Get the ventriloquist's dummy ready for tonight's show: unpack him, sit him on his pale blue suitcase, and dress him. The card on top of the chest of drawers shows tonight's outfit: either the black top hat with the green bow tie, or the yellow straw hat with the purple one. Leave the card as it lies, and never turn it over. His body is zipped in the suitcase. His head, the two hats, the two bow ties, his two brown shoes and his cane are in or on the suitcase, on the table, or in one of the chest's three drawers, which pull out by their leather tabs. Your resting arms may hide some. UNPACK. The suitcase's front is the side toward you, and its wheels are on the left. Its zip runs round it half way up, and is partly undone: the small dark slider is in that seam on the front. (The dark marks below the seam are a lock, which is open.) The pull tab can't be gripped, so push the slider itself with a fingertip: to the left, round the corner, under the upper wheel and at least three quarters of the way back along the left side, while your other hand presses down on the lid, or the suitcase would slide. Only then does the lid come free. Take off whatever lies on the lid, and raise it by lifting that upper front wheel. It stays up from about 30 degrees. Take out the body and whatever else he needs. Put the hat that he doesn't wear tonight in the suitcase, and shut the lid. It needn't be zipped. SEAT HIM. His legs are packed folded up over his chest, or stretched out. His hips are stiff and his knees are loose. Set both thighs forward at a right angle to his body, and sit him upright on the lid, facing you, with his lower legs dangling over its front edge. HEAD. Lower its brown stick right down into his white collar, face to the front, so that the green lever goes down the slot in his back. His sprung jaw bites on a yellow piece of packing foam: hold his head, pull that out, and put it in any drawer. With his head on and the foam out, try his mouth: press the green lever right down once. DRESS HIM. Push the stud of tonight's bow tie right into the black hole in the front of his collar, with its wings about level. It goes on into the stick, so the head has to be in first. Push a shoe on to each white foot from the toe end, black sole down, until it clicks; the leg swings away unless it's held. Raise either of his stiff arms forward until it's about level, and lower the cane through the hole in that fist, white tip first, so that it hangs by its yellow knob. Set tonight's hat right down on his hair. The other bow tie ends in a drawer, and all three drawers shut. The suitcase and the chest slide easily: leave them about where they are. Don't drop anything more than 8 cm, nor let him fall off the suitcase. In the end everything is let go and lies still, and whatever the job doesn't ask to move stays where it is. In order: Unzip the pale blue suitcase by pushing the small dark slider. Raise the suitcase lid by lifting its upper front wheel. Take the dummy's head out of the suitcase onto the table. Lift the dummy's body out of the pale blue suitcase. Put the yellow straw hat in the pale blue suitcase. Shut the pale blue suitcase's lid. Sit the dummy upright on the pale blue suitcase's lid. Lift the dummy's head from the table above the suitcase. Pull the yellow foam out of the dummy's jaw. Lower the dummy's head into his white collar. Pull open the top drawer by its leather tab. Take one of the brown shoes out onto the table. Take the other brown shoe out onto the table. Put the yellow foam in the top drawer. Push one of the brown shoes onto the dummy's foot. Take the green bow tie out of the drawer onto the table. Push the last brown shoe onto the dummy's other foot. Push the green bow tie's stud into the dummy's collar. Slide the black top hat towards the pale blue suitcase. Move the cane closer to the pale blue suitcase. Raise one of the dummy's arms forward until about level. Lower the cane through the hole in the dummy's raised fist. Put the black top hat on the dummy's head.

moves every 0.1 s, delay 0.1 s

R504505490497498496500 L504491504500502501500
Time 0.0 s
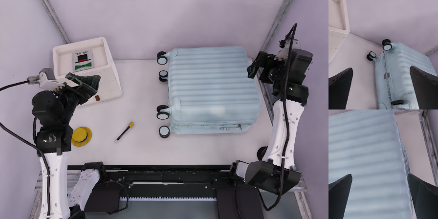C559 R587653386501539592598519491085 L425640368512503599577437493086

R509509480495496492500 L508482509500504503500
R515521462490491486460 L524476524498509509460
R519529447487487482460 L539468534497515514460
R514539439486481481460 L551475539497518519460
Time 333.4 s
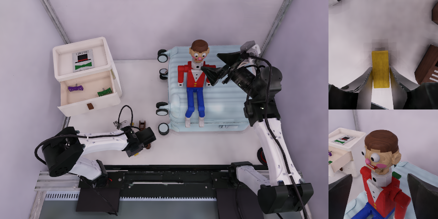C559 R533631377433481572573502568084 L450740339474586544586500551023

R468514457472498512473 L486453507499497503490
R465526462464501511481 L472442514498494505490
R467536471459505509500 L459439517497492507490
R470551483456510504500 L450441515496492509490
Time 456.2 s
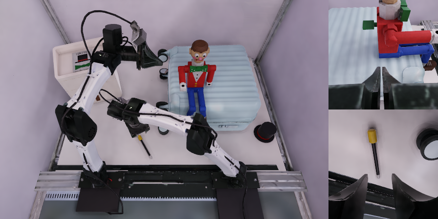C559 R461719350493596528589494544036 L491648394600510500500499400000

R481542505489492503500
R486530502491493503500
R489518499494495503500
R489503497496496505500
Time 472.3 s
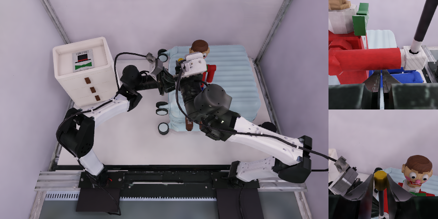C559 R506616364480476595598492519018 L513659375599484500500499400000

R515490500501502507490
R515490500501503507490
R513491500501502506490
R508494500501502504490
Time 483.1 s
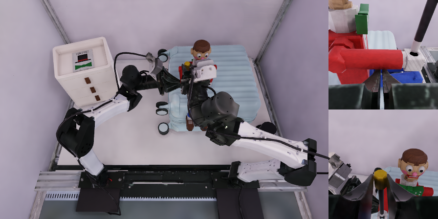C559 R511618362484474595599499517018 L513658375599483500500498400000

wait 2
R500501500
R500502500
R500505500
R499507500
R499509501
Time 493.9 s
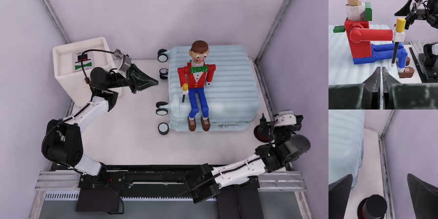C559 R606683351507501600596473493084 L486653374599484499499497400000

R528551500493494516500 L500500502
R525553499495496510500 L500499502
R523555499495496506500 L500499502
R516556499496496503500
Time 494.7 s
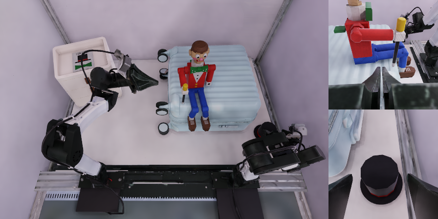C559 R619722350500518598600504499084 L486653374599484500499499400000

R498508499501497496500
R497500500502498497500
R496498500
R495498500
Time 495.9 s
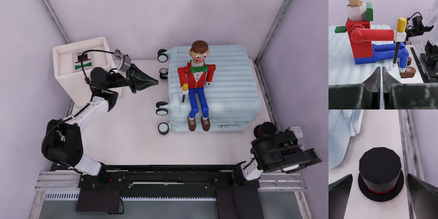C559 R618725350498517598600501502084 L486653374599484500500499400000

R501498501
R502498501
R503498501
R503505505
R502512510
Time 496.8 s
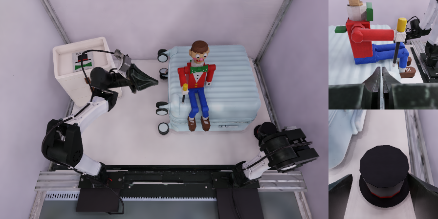C559 R616731353495517598600503504084 L486653374599484500500499400000

R508510510500504496500
R507510509500504497500
R504507507499504498500
R503508506499504498500
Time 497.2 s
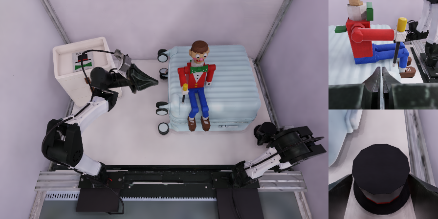C559 R618734356496516599600501504084 L486653374599484500500498400000

R503508506499504499500
R502511506498503499500
R501512506498503500500
R502510506499503500500
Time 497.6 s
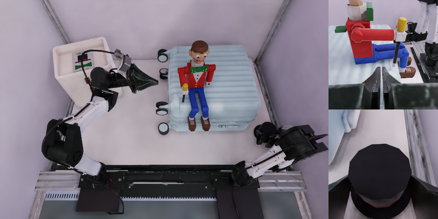C559 R617736358496516599600500504084 L486653374599484500500498400000

R503510506499503500500
R503508504499504500500
R504504503499504499500
R504502502499503498500
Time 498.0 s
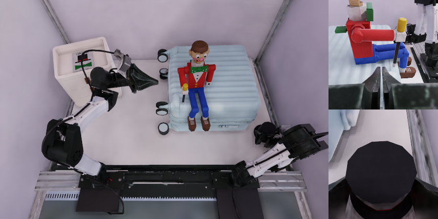C559 R617738359497516599600501503084 L486653374599484500500499400000

R503503501499503499500
R502504501498503500500
R502504501498503500500
R501504501
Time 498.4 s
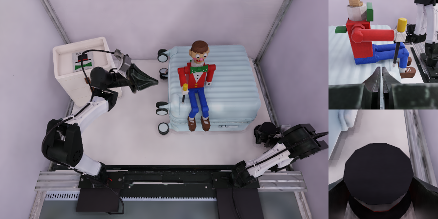C559 R618738359498516599600499502084 L486653374599484500500499400000

R500503500
R499503500
R499502499
hold
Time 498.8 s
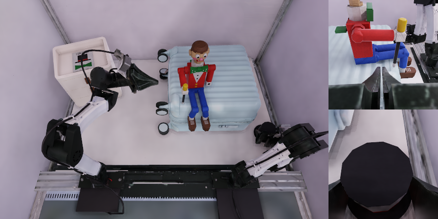C559 R618739359500518598600500500084 L486653374599484500500499400000

hold
hold
R499499500501499500460
R499499500501499500460
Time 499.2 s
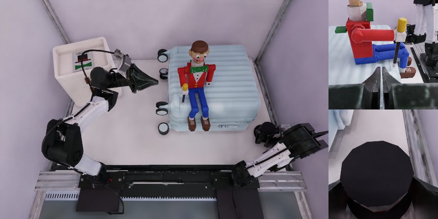C559 R618739359500518598600500500078 L486653374599484500500499400000

R499499500500499500460
R499499500500499500460
R499499500500499500460
R499499500500499500460
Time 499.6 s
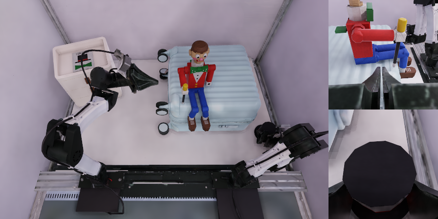C559 R618739359500518598600500500071 L486653374599484500500499400000

hold
hold
hold
hold
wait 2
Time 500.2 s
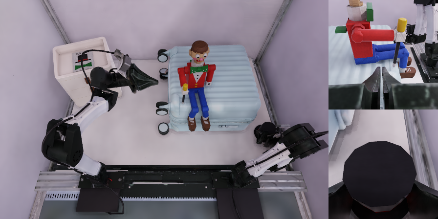C559 R618739359499518598600500501071 L486653374599484500500499400000

hold
hold
R501493498
R501486496
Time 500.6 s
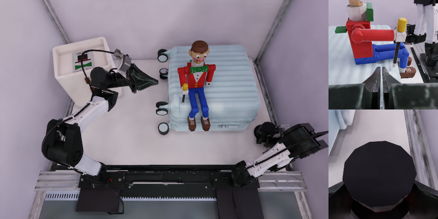C559 R618739359499518598600501501071 L486653374599484500500499400000

R503467490503501500490
R505450484507502498490
R504438479509502499490
R498435477509501501490
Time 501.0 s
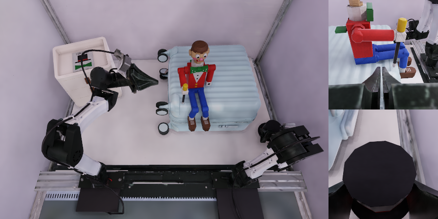C559 R621724356502512599600494498071 L486653374599484500500499400000

R490436481507499505490
R488435484506499507490
R487434492504499508490
R488433496503500509490
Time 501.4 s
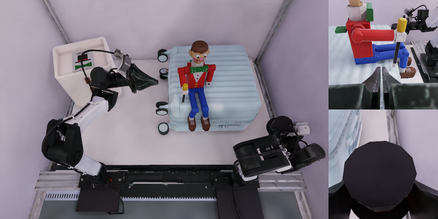C559 R619701350503504600599488498071 L486653374599484500500499400000

R485434503501501510490
R484436507500502511490
R479438511499503512490
R478441513499504512490
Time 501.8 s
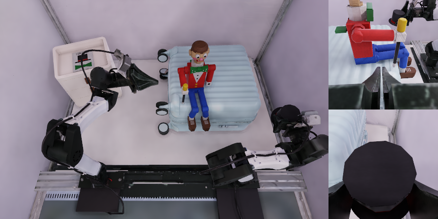C559 R612677352499501600599487501071 L486653374599484500500499400000

R475445513499505513490
R474447513498505512490
R471450513498504512490
R470450513499504510490
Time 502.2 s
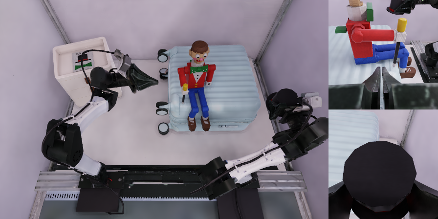C559 R599657356494500600599491506071 L486653374599484500500499400000

R468452513499503510490
R468452513499502509490
R468451513500500508490
R468450514500499506490
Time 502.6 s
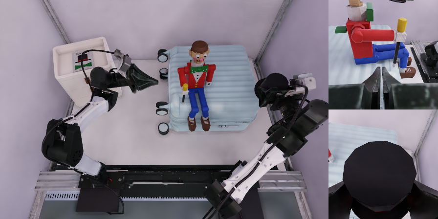C559 R581640359485499599599494515071 L486653374599484500500499400000

R469452517500498506490
R471454522499498507490
R472456528499499507490
R471456532499499506490
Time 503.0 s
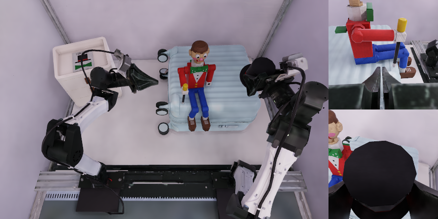C559 R564624362469497595595497531071 L486653374599484500500499400000

R475462534500501504490
R480468534500504503490
R484473534500505503490
R493480528500507503490
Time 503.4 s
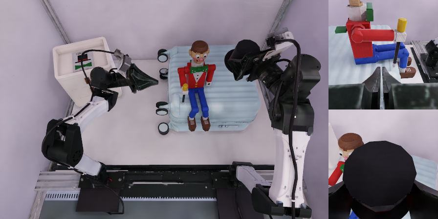C559 R552617371459502591591500541071 L486653374599484500500499400000

R490478526502506503490
R484477527503505502490
R474474531504502502490
R482479529504503502490
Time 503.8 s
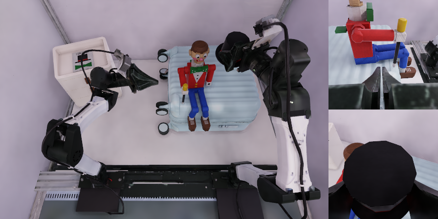C559 R545614375458503590591501542071 L486653374599484500500499400000

R482484530503505502490
R479485529503505502490
R470479530504503502490
R478482527504504502490
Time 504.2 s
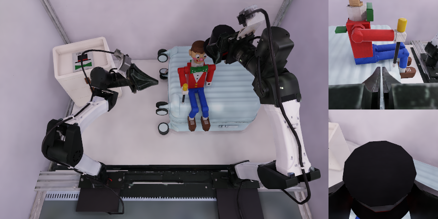C559 R534612382453506588588500547071 L486653374599484500500499400000

R482486526504505502490
R484489523504505501490
R482486521505504502490
R483485521505504502490
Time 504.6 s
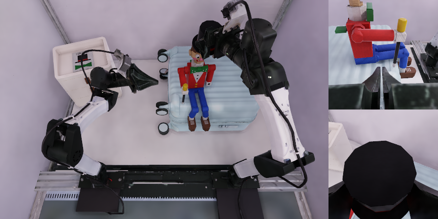C559 R526612387452508587588500548071 L486653374599484500500499400000

R491486518505505502490
R495490516503506501490
R497492514502505501490
R496493513501505500490
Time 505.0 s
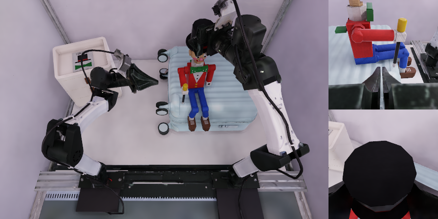C559 R523613389452510587588500548071 L486653374599484500500499400000

R497494513502505500490
R498497512501505500490
R500498511500505499490
R501498511499505499490
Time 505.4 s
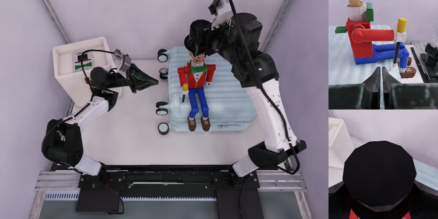C559 R522615389452515587588500548071 L486653374599484500500499400000

R501498511499504499490
R501498511500504500490
R501496511502504500490
R500492511504504501490
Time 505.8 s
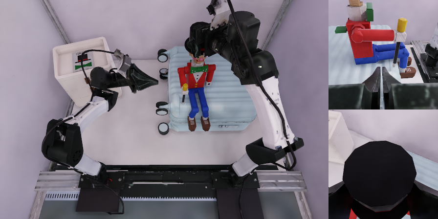C559 R522617389453520586588500548071 L486653374599484500500499400000

R500489512505504502490
R500488512505504502490
R500488512505504502490
R500489511505504502490
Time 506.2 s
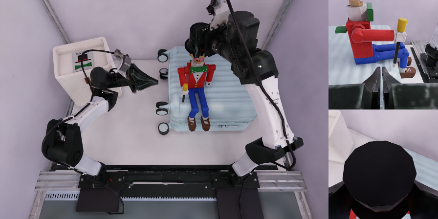C559 R522616390454520586588500547071 L486653374599484500500499400000

R500491508504503502490
R500491505504502502490
R499492502504501502490
R499495501
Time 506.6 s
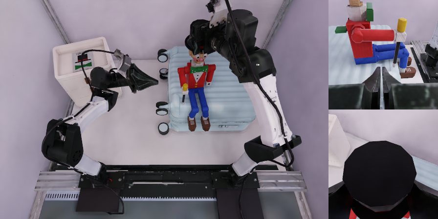C559 R523615392456518588590499544071 L486653374599484500500499400000

R499498500
R500502499
R500504498
R501504498
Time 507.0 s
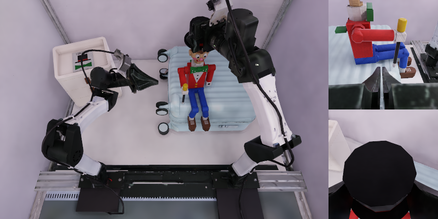C559 R522614393456515589590499544071 L486653374599484500500499400000

R501502497
R501499496
R502497496
R502496496
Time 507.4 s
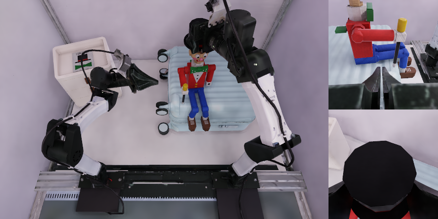C559 R522615393457516589590499544071 L486653374599484500500499400000

R501497497
R500499498
hold
hold
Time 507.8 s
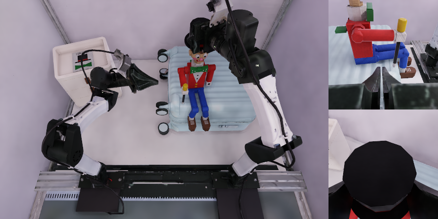C559 R522614392456515589590499544071 L486653374599484500500499400000

hold
R501502499
R502503499
R504504498499500499490
R506506498
R505507499
R504510500498501499490
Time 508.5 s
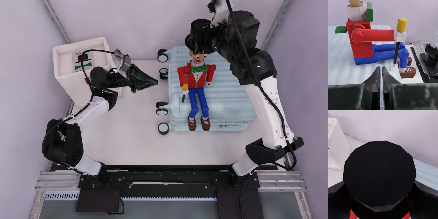C559 R523616391457517588590499544071 L486653374599484500500499400000

R502509502
R501508503
R502510504
R502508504
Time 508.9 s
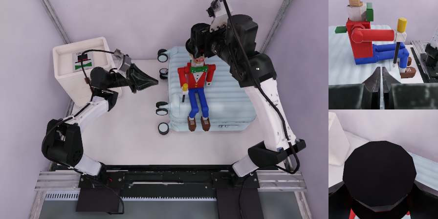C559 R523619390457520588590499544071 L486653374599484500500499400000

R502505504
R502505504
R502508504
R502511505
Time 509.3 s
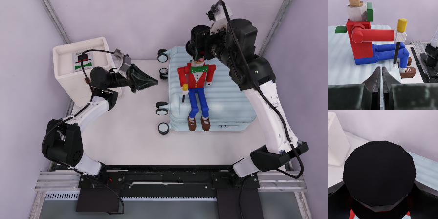C559 R523620390457517588590499544071 L486653374599484500500499400000

R502511505
R501511505
R501511505
R501511505497500498490
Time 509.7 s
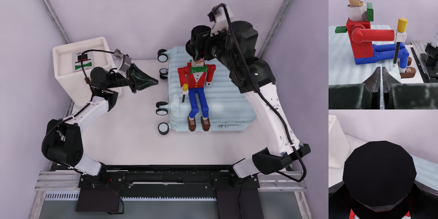C559 R523620390456515589590499544071 L486653374599484500500499400000

R502512505497501498490
R501512505497501498490
R501511505497500498490
R501511504497500498490
R501511503497500498490
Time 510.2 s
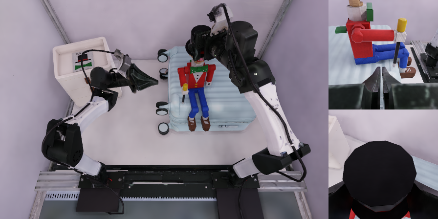C559 R523620390456514589590499544071 L486653374599484500500499400000

R500511503497500498490
R500500500500500500490
hold
hold
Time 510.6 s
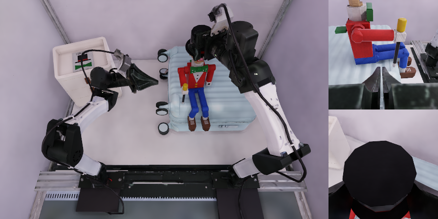C559 R523620391456514589589499545071 L486653374599484500500499400000

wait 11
R500500500500500500515
R500500500500500500515
R500500500500500500514
R499497501
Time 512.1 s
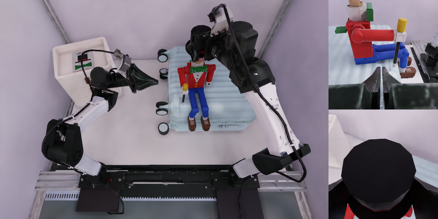C559 R524620390456515589590499545084 L486653374599484500500499400000

R499497500
R499497500
R499497500
R499497500
R499497500
R499497500
R499497501
R500497501
R500497501
R500497501
R499497500
R499497500
R499497500
R500497501
R501498500
R501498500
R500498499
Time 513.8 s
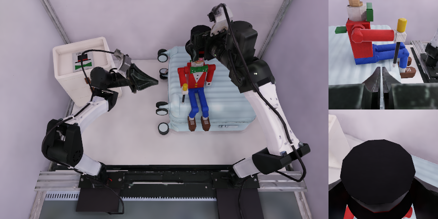C559 R523620391456514589590499545084 L486653374599484500500499400000

R500498499
R500498499
R501498500
R501498500
R501498499
R500498499
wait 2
R501498498 L499496500500500499500
R501496497 L497492500500499498500
R505495489 L495483500500497496500
R509494482 L493476500500495494500
R514494473 L492468500500493493500
